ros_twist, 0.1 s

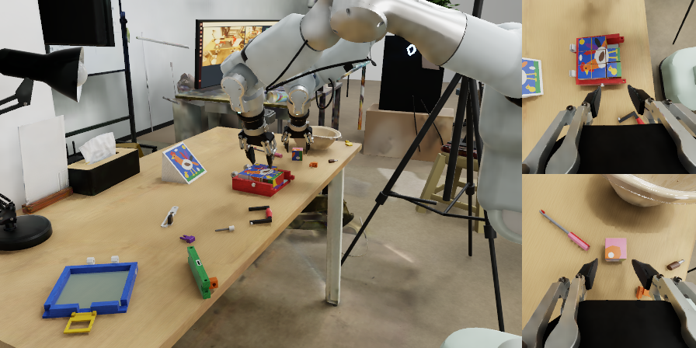R 633 -291 37, 18 -47 -86, -95 -32 -1, 63. L 603 73 104, 6 -46 -89, -100 1 -7, 46. Camera 121 1120 484, 40 -86 -33, -91 -42 0

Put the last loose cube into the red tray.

right_twist: {linear: {x: 0.001, y: -0.017, z: -0.039}, angular: {x: 0.00, y: 0.00, z: 0.00}}
right_gripper: {position: 0.064}
left_twist: {linear: {x: 0.000, y: 0.159, z: 0.058}, angular: {x: 0.13, y: -0.21, z: 0.16}}
left_gripper: {position: 0.047}
